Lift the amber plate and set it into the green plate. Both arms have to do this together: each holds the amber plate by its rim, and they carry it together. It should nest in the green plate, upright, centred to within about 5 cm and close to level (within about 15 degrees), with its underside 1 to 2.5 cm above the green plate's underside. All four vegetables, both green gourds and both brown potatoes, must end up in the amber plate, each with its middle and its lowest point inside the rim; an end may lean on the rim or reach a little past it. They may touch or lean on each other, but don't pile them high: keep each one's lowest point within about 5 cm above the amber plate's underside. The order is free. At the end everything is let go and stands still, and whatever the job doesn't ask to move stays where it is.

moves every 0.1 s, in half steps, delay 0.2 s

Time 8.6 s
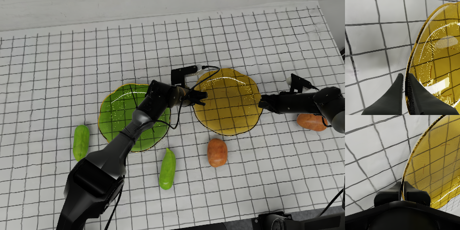C571 R578677321462587532410457510004 L519678328542586531591458494006

R497470497 L497462497
R499484498 L497476497
R499486498 L499480498
R499486498 L499480498
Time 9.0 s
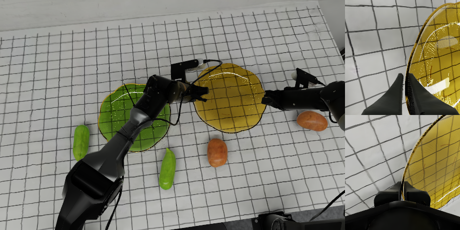C571 R578671321462587532410457510004 L519672328542586531591458494006

R500486500 L499480498
R500488500 L500482500
R500492500 L500486500
L500492500
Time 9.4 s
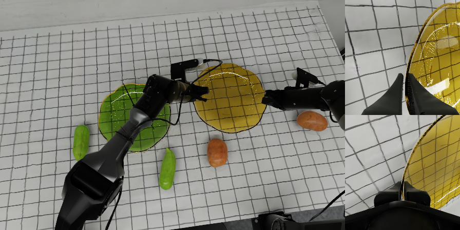C571 R578670321462587532410457510004 L519670328542586531591458494006

L500494500
hold
hold
hold
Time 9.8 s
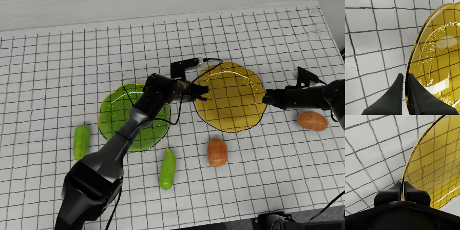C571 R577669321462587532410457510004 L519669328541586531591458494006

R473502496 L473500496
R447500493 L447500493
R423502486 L423502489
R416504484 L417504489
R417504486 L418506490
R417504486 L420506489
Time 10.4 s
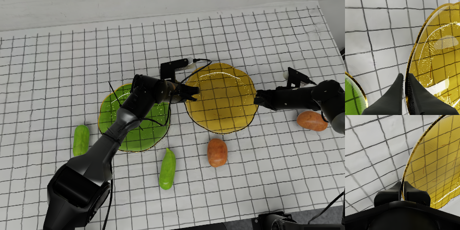C571 R566668319461587531411456510004 L508668326541586531591459494006

R417504486 L420506489
R417506486 L420506489
R417506486 L419506488
R416504484 L419506488
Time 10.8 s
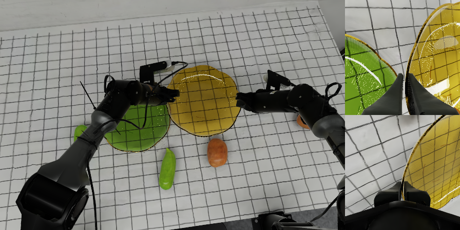C571 R554668318461587531410457510004 L495668324541586531591458494006

R416504484 L420504486
R416504484 L420504486
R416504484 L419504485
R416504487 L417504486
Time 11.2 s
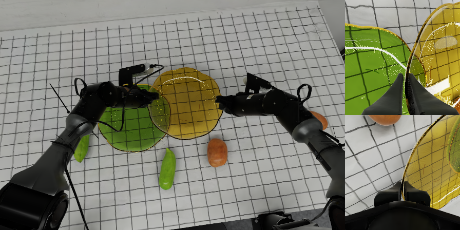C571 R540668315462587531410457510004 L481668322542585531591458493006

R414504489 L416504484
R414506489 L415508483
R413506487 L416508482
R413506487 L416508482
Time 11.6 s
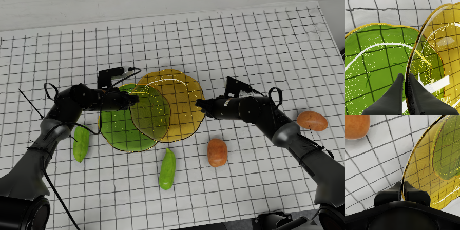C571 R524667312462587531410457511004 L465667320542585532591458491006

R413506487 L415508480
R417506489 L419508482
R444506492 L446508486
R455516496 L457516486
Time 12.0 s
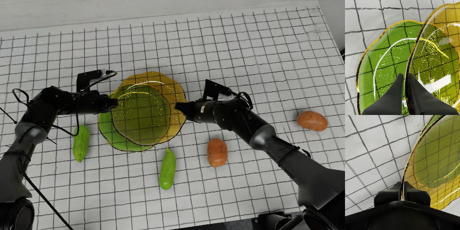C571 R509667310463587531410458511004 L451667317542585532590458491006

R461524497 L463524487
R461528497 L463528487
R466528497 L467526489
R476524499 L479524491495498497496
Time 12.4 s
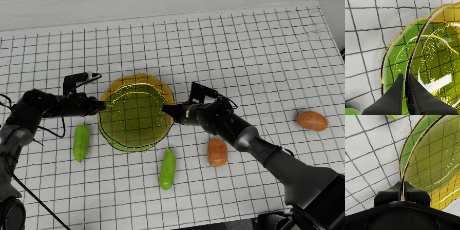C571 R503668308463587531410458511004 L444668316542585533590458491006

R488528502 L491528492493498495496
R497530503 L499532493493498495496
R500532503 L502534493495498494496
R503534503 L505534493495498494496
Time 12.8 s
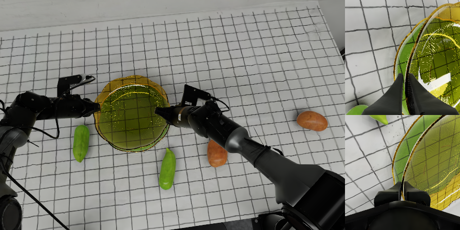C571 R498670308463587531410458511004 L440670316542585533591459490006

R503534503 L506536492493498495496
R501534502 L505536493493498495496
R503530500 L506530492493498495496
R503524500 L508526491492498494496
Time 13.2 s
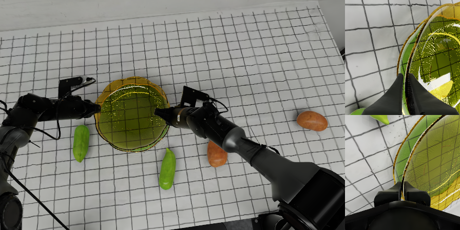C571 R498673308463587532410458511004 L439673316542584534591459490006

R504520499 L507522489492498494496
R504518499 L506520492493498495496
R504518499 L506520492493498495496
R504518499 L506520492493498495496
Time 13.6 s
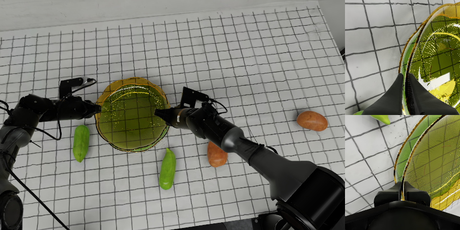C571 R498674308463587532410458511004 L439674316542584534591459490006

R502514499 L506516492493498495496
R500508500 L505510493496498495496
R500504500 L503504495
L503500497
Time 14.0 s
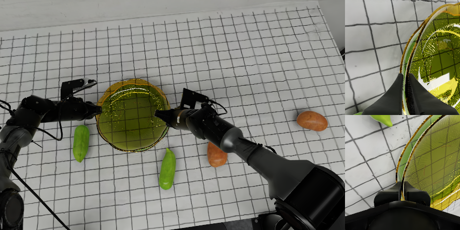C571 R498676308464588531410459511004 L440676316542585532590458491006

hold
hold
hold
hold
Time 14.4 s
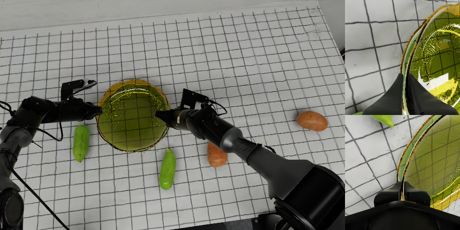C571 R498676308464588531409459511004 L440676315543584533590457492005

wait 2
R500500500500498500518 L502498499499500498517
R501500502500498500518 L502498499499500498517
R498498501501500502513 L500500500500500500512
R498494501 L494500505
R498494501 L491500508
L492500506
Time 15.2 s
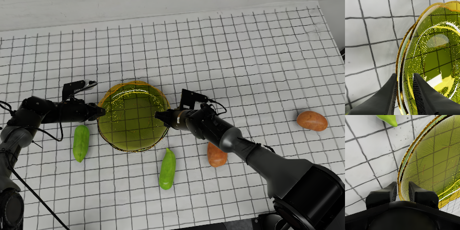C571 R498677308464588531409460508021 L441676314545584530589456491021

R509476498 L482480507
R517456496 L475462508
R537428503500498497511 L489434499497500503511
R553414513501496492511 L504416486493502504511
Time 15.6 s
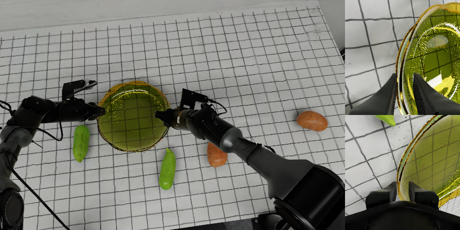C571 R499674308463587532409459508021 L441674316544584532590456491021

R569436526504488486512 L533440467485504507514
R578464533507484484508 L555472456482506510509
R585488538509480479500 L571498451479506512505
R563496528504486483500 L553508463482504510500
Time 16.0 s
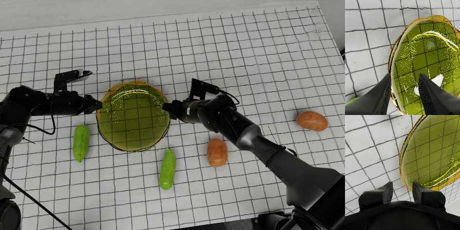C571 R508664312466588532408462505038 L444663314542586528591459491039

R563498522503484485506 L549510459483504511508
R570498524504482483506 L552512453485504513508
R583498530506480482500 L560510447484504516500
R562496521504484486500 L546510456488502513500
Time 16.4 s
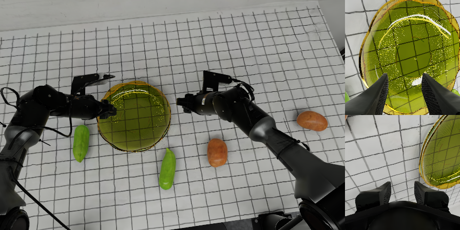C571 R518665316470590532405469497042 L453663309538590521592463491045

R564498517502484487507 L544510453487502516509
R571500513501482486507 L544512447489502517509
R585500517501480483500 L553512439488502520505
R566500510501484486500 L540510451490502516500
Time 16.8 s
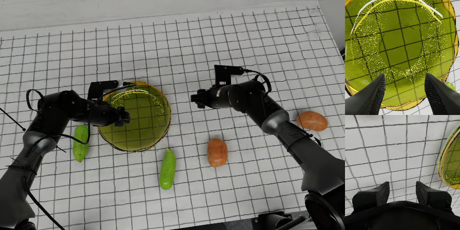C571 R530665321474591532403478487050 L463664301531594515595470490056

R568500506501482486508 L537506451494500518511
R574500503501480486508 L537504445497500521511
R589502503500478484500 L545504436497500524505
R568502500498482488500 L534504450497500518500
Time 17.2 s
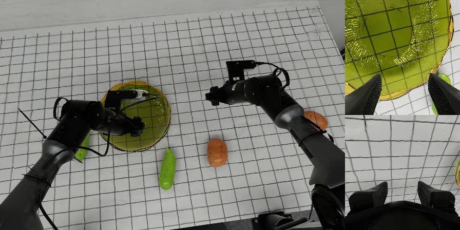C571 R542665324478592532404485477057 L472664293522597511597479489066

R567502496498482488507 L531502450501500517511
R573504493498480488507 L533500446506500519511
R586504493498476486500 L539496438508500522506
R566502491497482490500 L529498454507498518500
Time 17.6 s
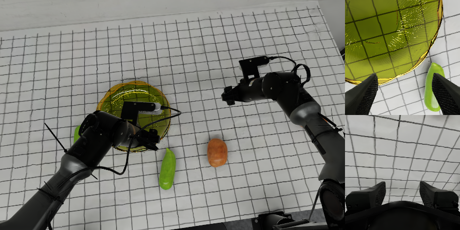C571 R554666325481593531406492468063 L480663285514598512598488487077

R565502487497480490507 L528506455510498515508
R571502485497478490507 L532514452512498514508
R584502481498474488500 L543518445513498512500
R564500483498480491500 L534514463511498509500
